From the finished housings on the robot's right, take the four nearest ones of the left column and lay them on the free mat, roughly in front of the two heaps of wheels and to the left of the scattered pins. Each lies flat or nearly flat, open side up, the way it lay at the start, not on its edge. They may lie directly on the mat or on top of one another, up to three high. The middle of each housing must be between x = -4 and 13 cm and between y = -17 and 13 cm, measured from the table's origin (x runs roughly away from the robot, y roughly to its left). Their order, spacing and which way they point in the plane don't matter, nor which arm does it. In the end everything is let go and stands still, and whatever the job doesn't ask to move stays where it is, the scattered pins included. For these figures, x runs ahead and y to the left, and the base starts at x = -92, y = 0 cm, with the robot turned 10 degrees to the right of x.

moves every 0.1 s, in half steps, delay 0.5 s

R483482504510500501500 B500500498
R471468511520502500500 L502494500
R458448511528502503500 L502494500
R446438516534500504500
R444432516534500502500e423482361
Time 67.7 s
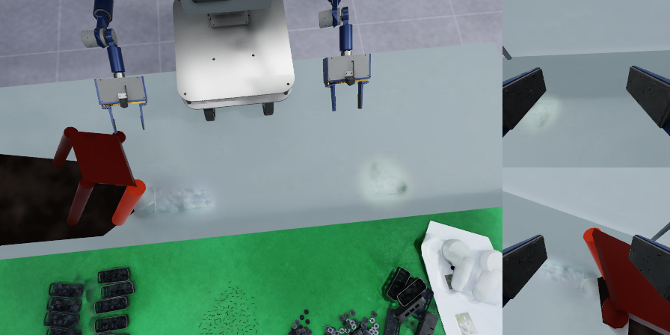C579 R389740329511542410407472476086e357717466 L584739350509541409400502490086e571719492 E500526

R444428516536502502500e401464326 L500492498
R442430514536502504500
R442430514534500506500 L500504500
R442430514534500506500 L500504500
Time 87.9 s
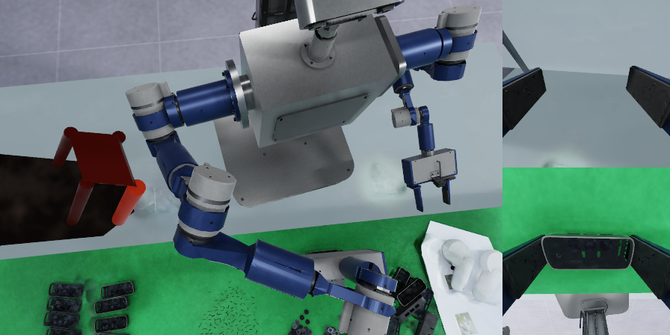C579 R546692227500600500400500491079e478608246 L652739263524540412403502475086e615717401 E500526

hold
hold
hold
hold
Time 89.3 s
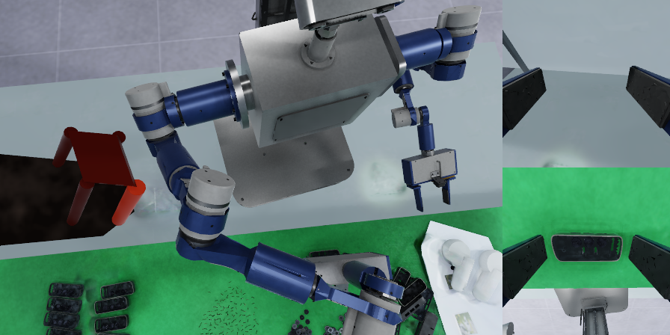C579 R546688225500600500400500491086e478608245 L652739263524540412403502475086e615717401 E500526

R356434362477504508500e411442506
R307420354476506510500e384436513
R262416366478510510500e360436525
R231426394485510510500e346444537
R217448436495508509500e340460550
R222482483505506505500e338480558
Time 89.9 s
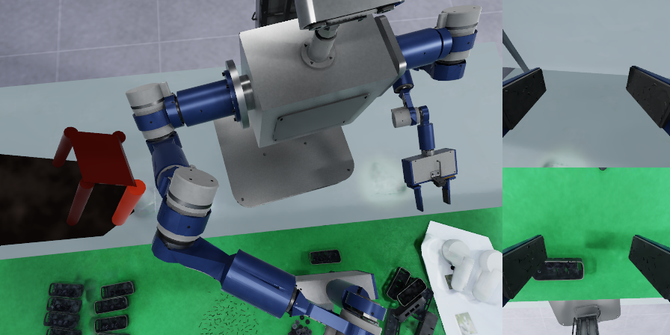C579 R532682211497600491400496491086e468602245 L652739263524540412403502474086e615717401 E500526

R247520525511502499500e343500563
R290552558517496492500e355518562
R343574576520490487500e374534555
R391584581521486485500e397542546
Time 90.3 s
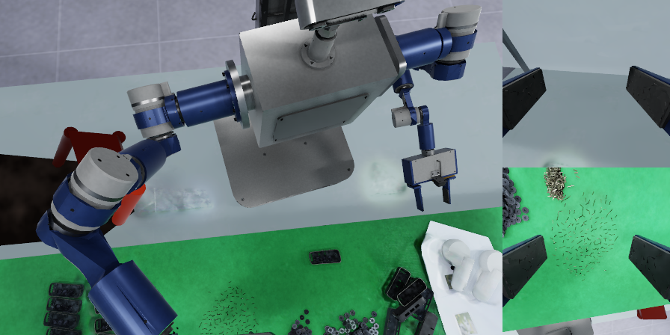C579 R478666184488597479401487496086e439590251 L652739264524540412403502474086e615717401 E500526

R433580574519486485500e421542536
R465562559514488487500e445536524
R486536534507492491500e468522516
R497512512e488508505
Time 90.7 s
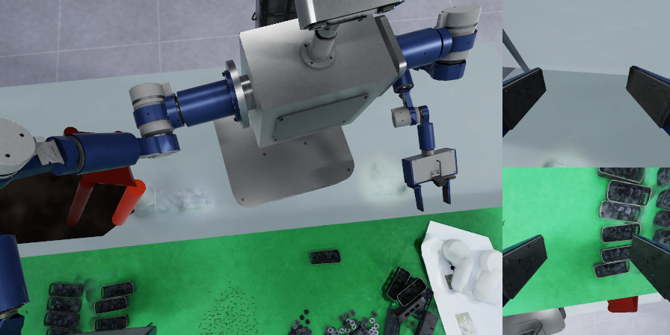C579 R427673191489599488401488493086e407591264 L652739264524540412403502474086e615717401 E500526

hold
hold
hold
hold
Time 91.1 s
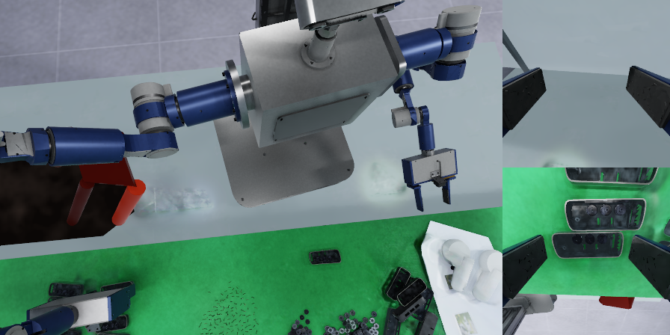C579 R413688206499600500401499483086e391598271 L652739263524540412403502474086e615717401 E500526

R501502498
R501506496
R501506496
R501506498
R500508500
R498508499
R500508500
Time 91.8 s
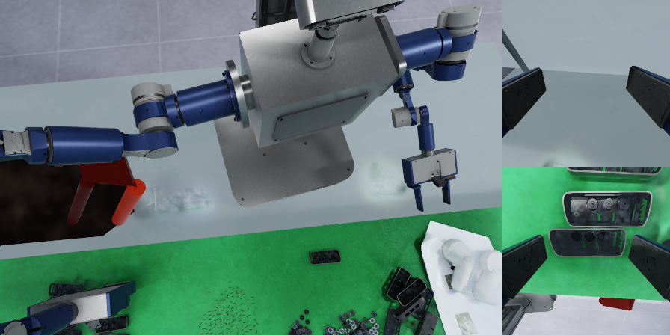C579 R413688206500600500402500482086e390599272 L652739263524540412403502474086e615717401 E500526

R500508500
R500508500
R500508500
R500508500
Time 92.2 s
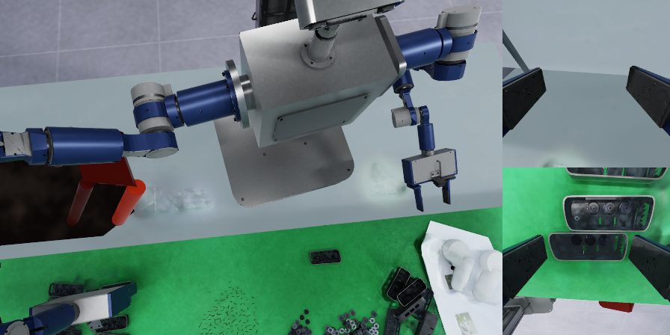C579 R413690205501600499402501482086e390599271 L652739263524540412403502474086e615717401 E500526

R500508500
R500508500
R500508500
R500506500
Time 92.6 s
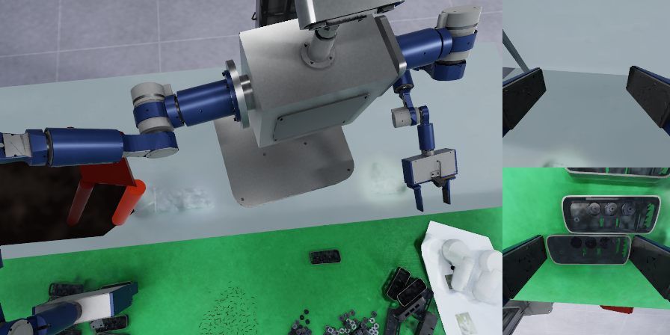C579 R414691205501600499402501482086e389600271 L652739263524540412403502474086e615717401 E500526

hold
hold
hold
hold
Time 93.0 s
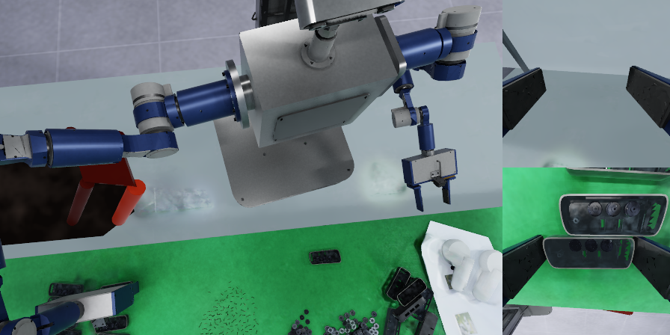C579 R414693205501600499402501482086e389601271 L652739263524540412403502474086e615717401 E500526

R498500501502500501482
R500498500500500500482
R500500500500500500488
R500500500500500500488
R500500500500500500488
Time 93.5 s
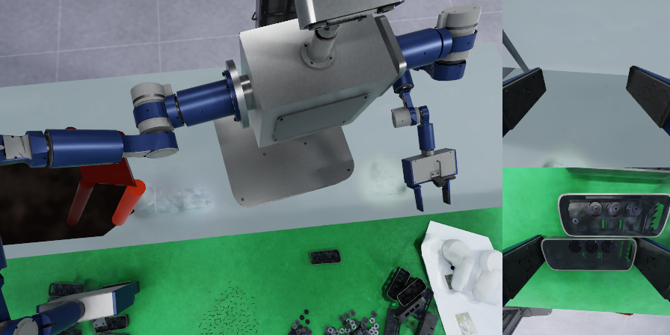C579 R414694205501600499402501482086e389601270 L652739263524540412403502474086e615717401 E500526

R500474500
R500450500
R500470500
R500494500
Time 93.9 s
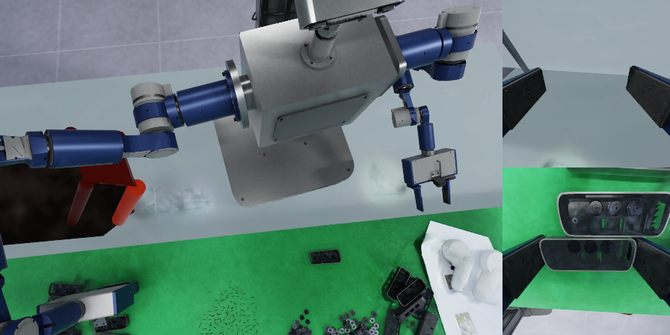C579 R414694205501600500402500482081e389601270 L652739263524540412403502474086e615717401 E500526

hold
hold
hold
hold
R505494495499500502490e505496495
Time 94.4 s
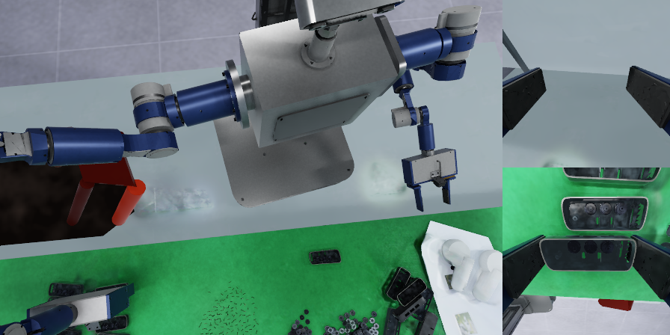C579 R413688205500600500402500482081e390599271 L652739263524540412403502474086e615717401 E500526

R520482481496504505490e518488488
R541468464490508506490e534478483
R566460456488510507490e549472474
R597456453487510509490e565470462
R629462455488506507490e582472452
R659476466489504503490e594478447
R684492487491504502490e603486446
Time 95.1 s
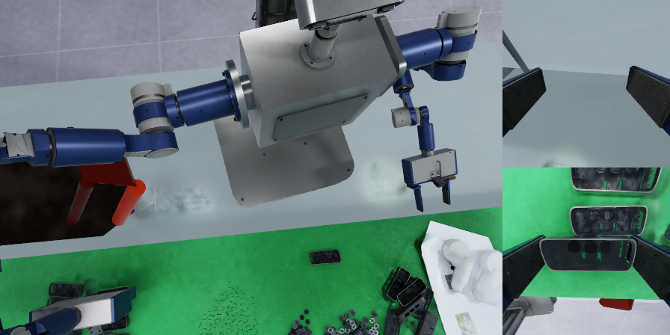C579 R416686203498600498401497484081e394597269 L652739263524540412403502474086e615717401 E500526

R700512515498500499490e611496444
R706530543504496495490e613508447
R700544571508496494490e609518452
R684552591512496495490e605526459
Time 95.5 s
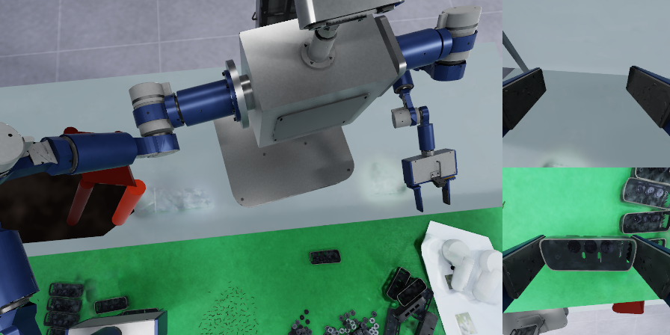C579 R440677193493599488401492493081e408592261 L652739263524540412403502475086e615717401 E500526

R656552602514496494490e595530466
R624546599516496496490e575530476
R587532581513498497490e559524483
R549520549507498498490e531514492
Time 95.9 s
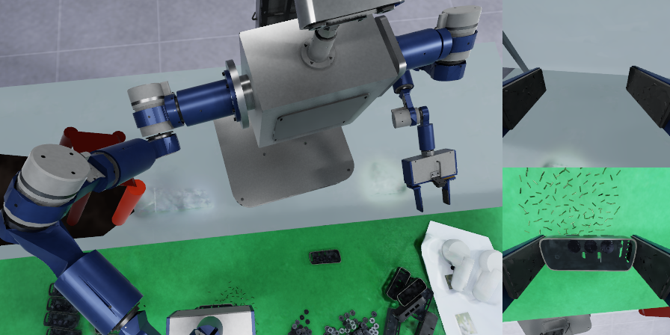C579 R484681199495599487400494494081e431592250 L652739263524540412403502475086e615717401 E500526

R516506517e509504496
R501500502
hold
hold
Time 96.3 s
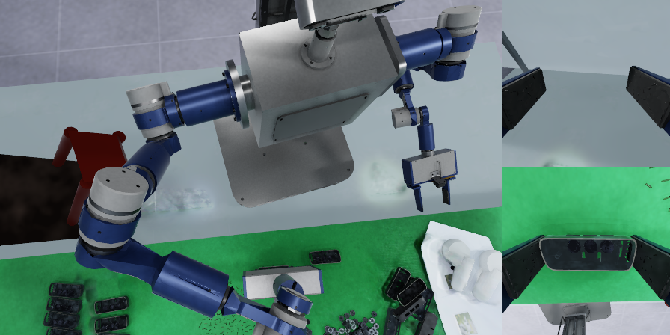C579 R515691219499600497400499491081e450597243 L652739263524540412403502475086e615717401 E500526

hold
R501506498
R502512499
R502514501
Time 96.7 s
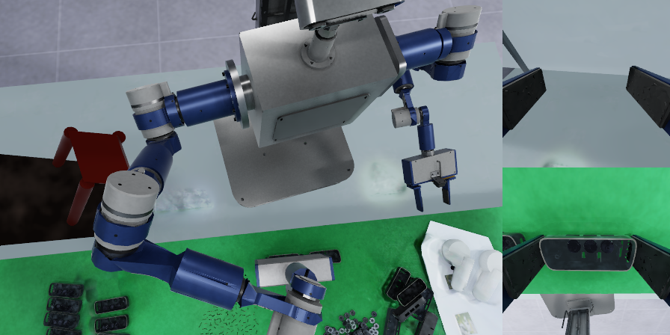C579 R520692224500600500400500490081e453599242 L652739263524540412403502475086e615717401 E500526

R500508500
R500502500502500501514
R500500500502500501506e500508494
hold
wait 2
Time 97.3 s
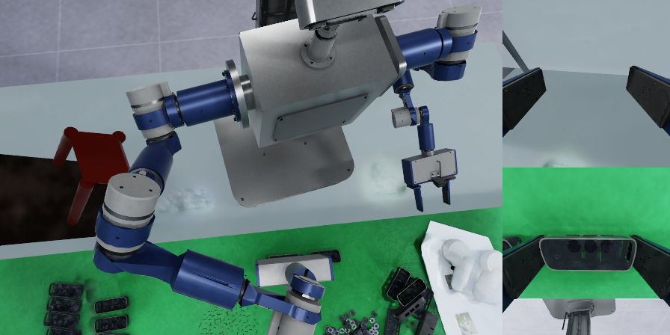C579 R520694224501600500400501491081e453600242 L652739263524540412403502475086e615717401 E500526

hold
R500474500
R500452500
R501470498
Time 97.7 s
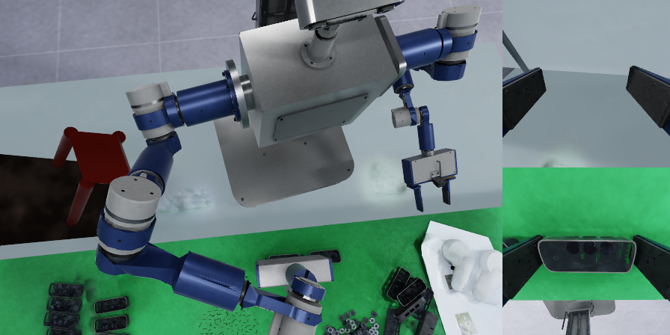C579 R520694224500600500400500491087e454601241 L652739263524540412403502475086e615717401 E500526

R500492500
hold
hold
hold
R494496490498500499500e496496501
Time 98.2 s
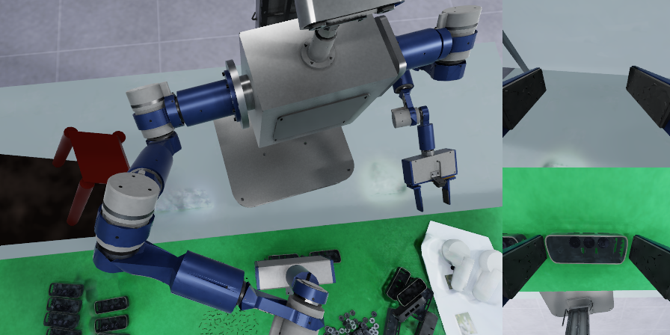C579 R519690223499600500400499491087e453600242 L652739263524540412403502475086e615717401 E500526

R474488468496500501500e482492503
R446478441491502502500e463486506
R417470420489502501500e445482511
R389462406487502503500e429480517
R365460404487502503500e419480521
R343460410491502504500e409484526
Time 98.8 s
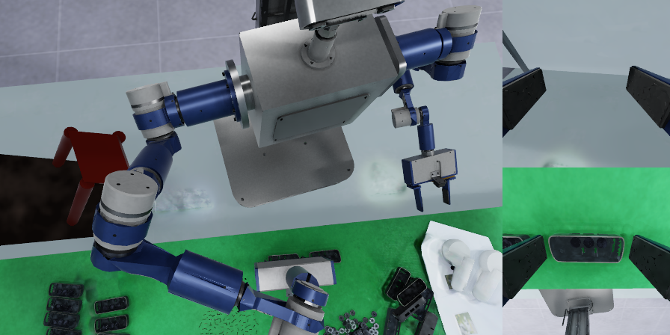C579 R518689222500600500400500490087e452598243 L652739263524540412403502475086e615717401 E500526

R326466424493504504500e404490531
R316476444e400496536
R314490466501500502500e402504539
R319504486506498502500e408512538
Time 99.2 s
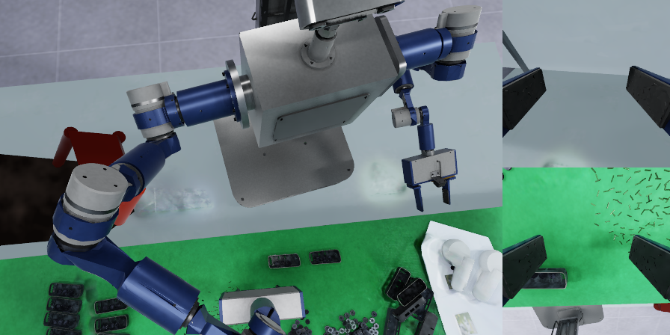C579 R498682204498600492400497491087e439595246 L652739263524540412403502474086e615717401 E500526

R334520507507498498500e412518539
R354532523509496496500e421524538
R379538532512494495500e432526533
R403540535512494495500e444526528
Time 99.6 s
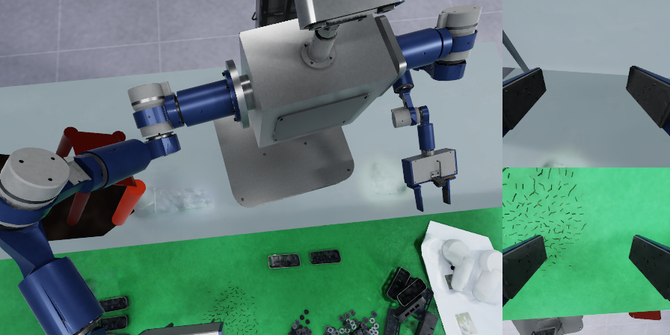C579 R460676189495599487401494491087e419593253 L652739263524540412403502474086e615717401 E500526

R426538533510494494500e454524522
R451530528508494494500e468518518
R474518518503496497500e480510511
R492506508e492504506
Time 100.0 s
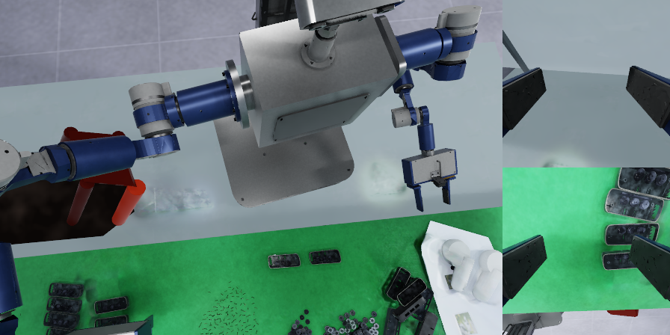C579 R425681191496600493401496487087e401597260 L652739263524540412403502474086e615717401 E500526

hold
hold
hold
hold
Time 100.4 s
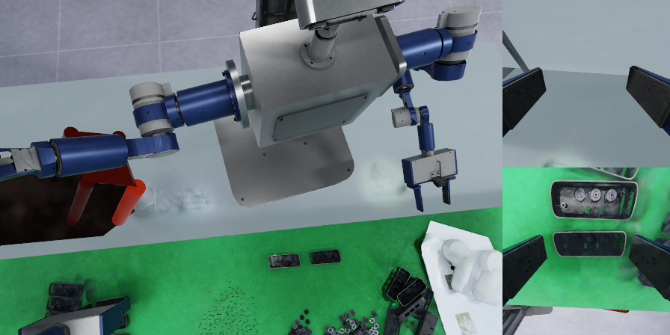C579 R410688197500600500401500483087e393602265 L652739263524540412403502474086e615717401 E500526

R501502496
R502504494
R502506494502502501500
R501504496
R501506498
R500508500
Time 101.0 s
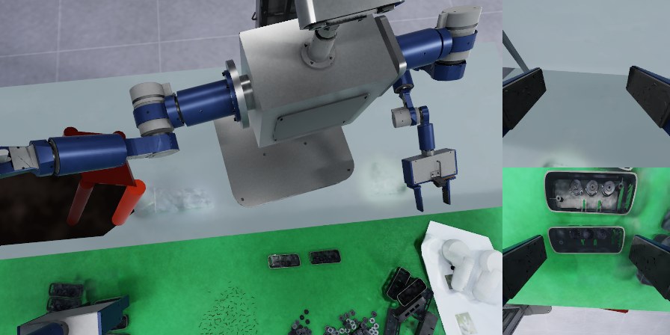C579 R410688198500600500402500482087e392602265 L652739263524540412403502474086e615717401 E500526

R500508500
R500506500
R500508500
R500508500
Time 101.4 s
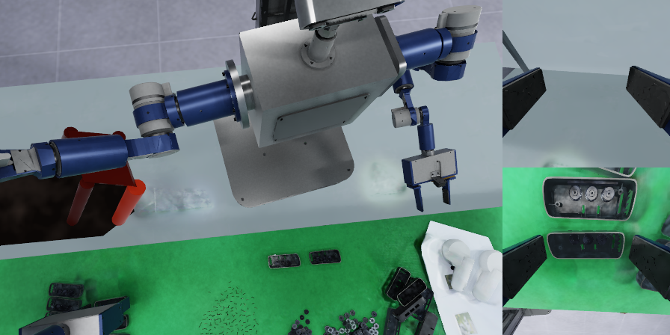C579 R410689197500600500401500483087e392603264 L652739263524540412403502474086e615717401 E500526

R500508500
R500508500
R500508500
R500508500
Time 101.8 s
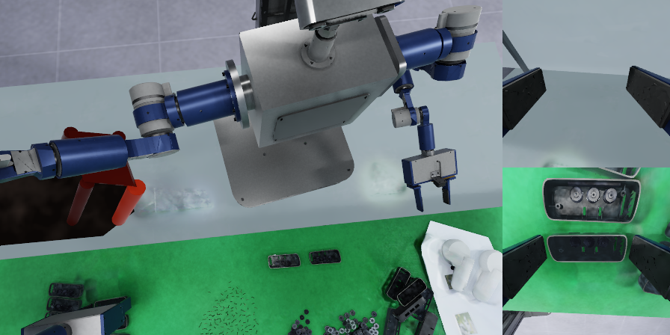C579 R410690196500600500401500483087e392603264 L652739263524540412403502474086e615717401 E500526

R500508500
R500506500
hold
hold
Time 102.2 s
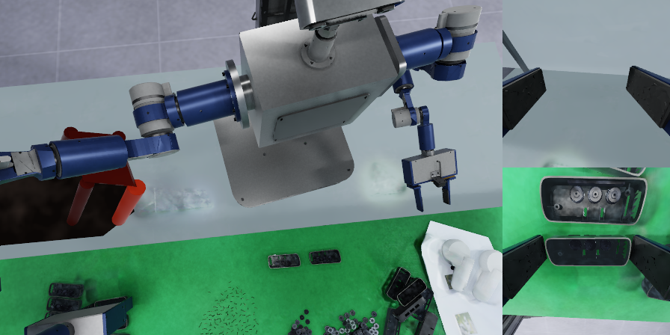C579 R411692196500600500401500483087e392604263 L652739263524540412403502474086e615717401 E500526

hold
hold
R500500500500500500481
R500500500500500500481
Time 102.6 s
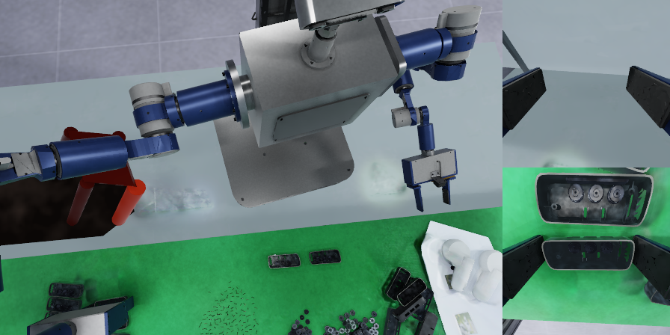C579 R411694196500600500401500483087e391604263 L652739263524540412403502474086e615717401 E500526

R500500500500500500489
R500500500500500500489
R500498500500500500489
R500474500
R500452500
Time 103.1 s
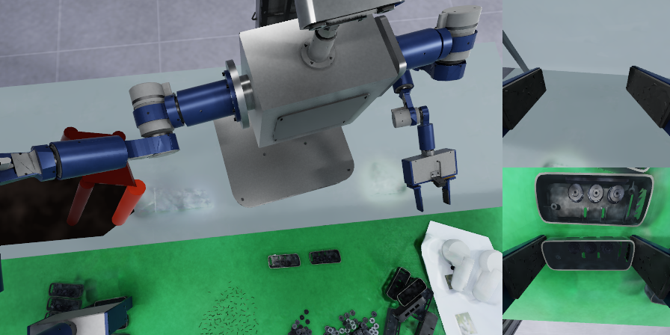C579 R411694196500600500401500483080e391604263 L652739263524540412403502474086e615717401 E500526

R500470500
R500492500
hold
hold
R505494495e503498497
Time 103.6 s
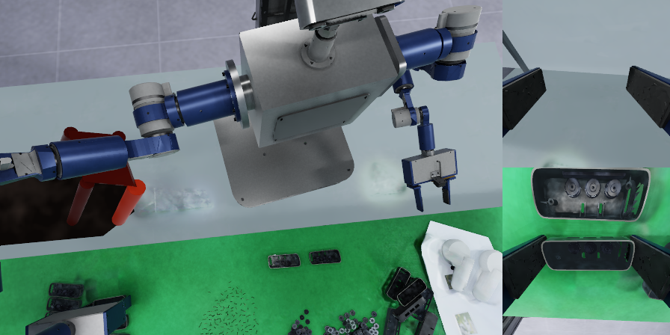C579 R410692197499600501401500483080e392604263 L652739263524540412403502474086e615717401 E500526

R524480480495504503490e517490490
R554466463490508506490e538478482
R586456454488508507490e560470471
R620454451488508507490e577470461
R656462456488506505490e594474454
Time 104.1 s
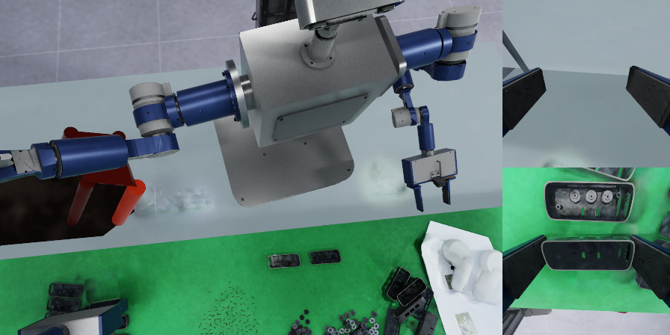C579 R410688196499600500401500483080e393602263 L652739263524540412403502474086e615717401 E500526

R688480474491504504490e608482449
R712500499496500501490e618492450
R725522528501498498490e623504454
R723540558505498495490e622516457
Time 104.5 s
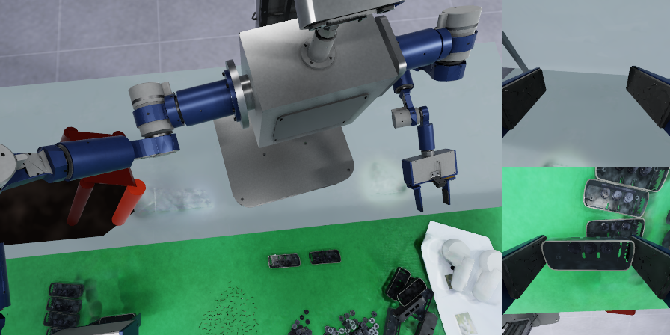C579 R425680189495600493401495490080e403598259 L651739263524540412403502475086e615717401 E500526

R705552583510496494490e614524465
R678556598512496495490e603530475
R645550599514496496490e586530483
R603540583513496497490e565526489
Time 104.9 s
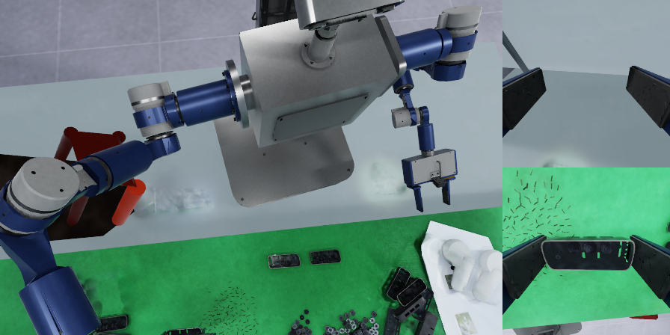C579 R467678185494599488400493494080e426595249 L651739263524540412403502475086e615717401 E500526

R556524551509498498490e539516494
R520508518e513506499
R503500503
hold
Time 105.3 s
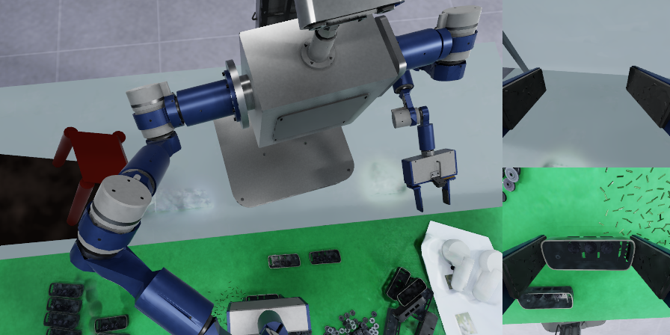C579 R509688203499600495400498492080e449600242 L652739263524540412403502475086e615717401 E500526

hold
hold
R501506498
R501512498498502501490
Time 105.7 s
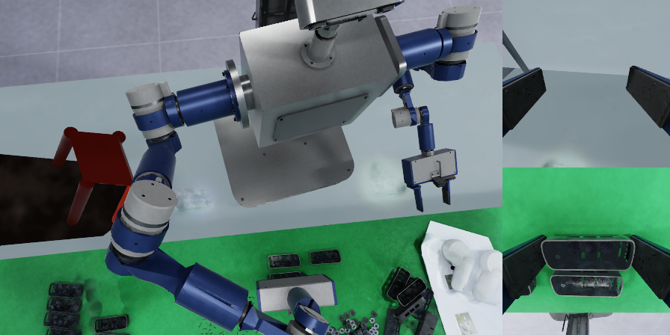C579 R520692213500600500400500490080e457603240 L652739263524540412403502475086e615717401 E500526

R502512499
R502506501e494520486
R500502500500500500514e492518485
R501502498500500500507
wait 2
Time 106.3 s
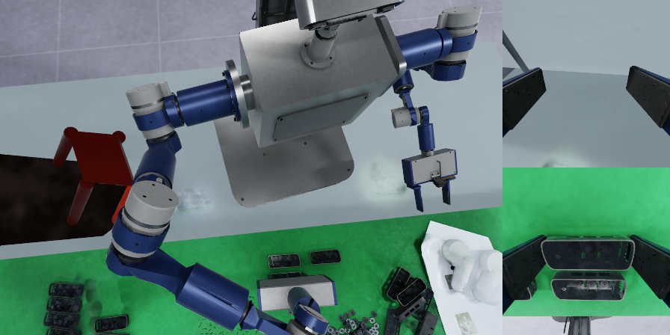C579 R521694213500600500400500491080e457603240 L652739263524540412403502475086e615717401 E500526

hold
hold
R500476500
R500452500
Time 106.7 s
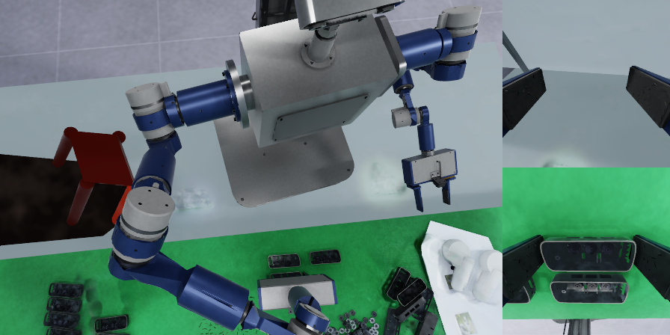C579 R521694213500600500400500491087e456605239 L652739263524540412403502475086e615717401 E500526

R500468500
R500492500
hold
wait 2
R492496492e494498500
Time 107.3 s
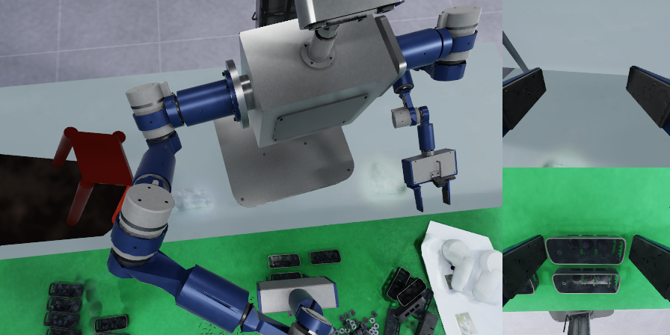C579 R520690212499600499400499492087e456604239 L652739263524540412403502475086e615717401 E500526

R468486466496500499500e477494500
R432476437492502500500e454486502
R397468415491502502500e436484505
R367462404491502502500e421482509
R338462404491504502500e406484515
R316466417493504502500e396488521
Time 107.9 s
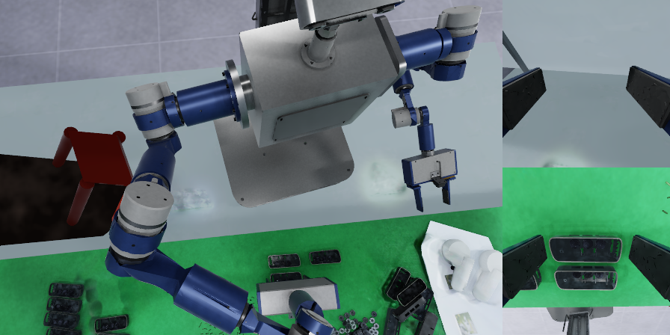C579 R519688211500600499400500491087e455603240 L652739263524540412403502475086e615717401 E500526

R300476435495502503500e391496525
R298490457499502502500e392504530
R304506482504500499500e398512531
R316522504507498498500e405518533
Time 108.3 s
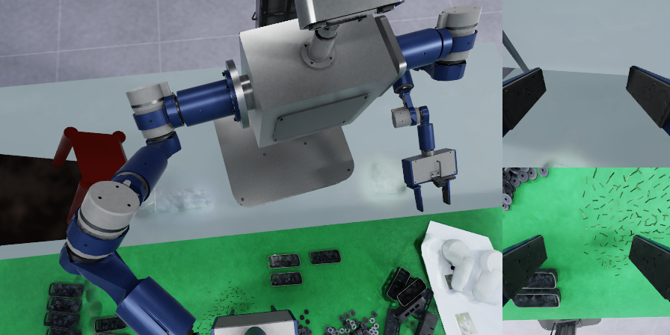C579 R495682192499600493400498491087e440600241 L652739263524540412403502475086e615717401 E500526

R339534519509498498500e416524532
R367538529511498497500e430526528
R397538533510498494500e443524523
R430532528507498496500e459518520
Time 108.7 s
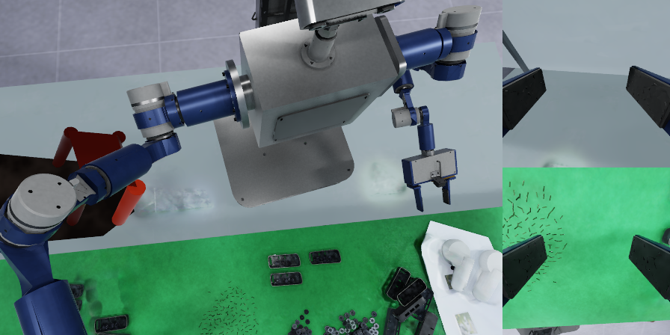C579 R452678179497599490400496491087e418600247 L652739263524540412403502474086e615717401 E500526

R462518516e478512510
R486506506e491504504
hold
hold
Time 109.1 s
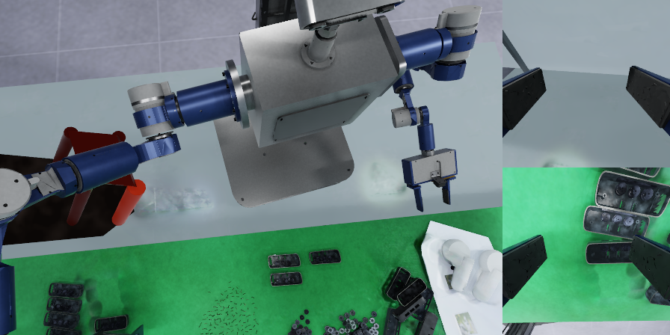C579 R419685184499600498401498488087e401605253 L652739263524540412403502474086e615717401 E500526

hold
hold
R502502499501496498500
R503506497
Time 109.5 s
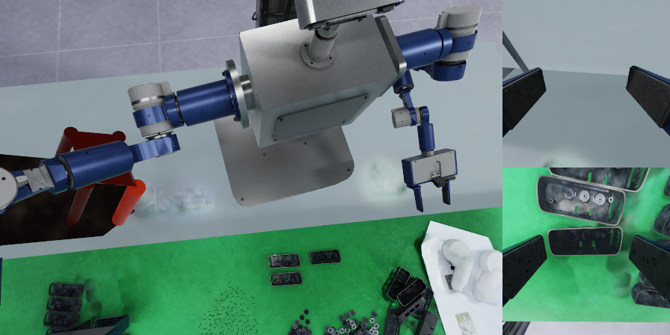C579 R411689187500600500401500488087e396607256 L652739263524540412403502475086e615717401 E500526

R503506497500498500500
R501506498
R501508498
R500508500
R500508500
R500508500
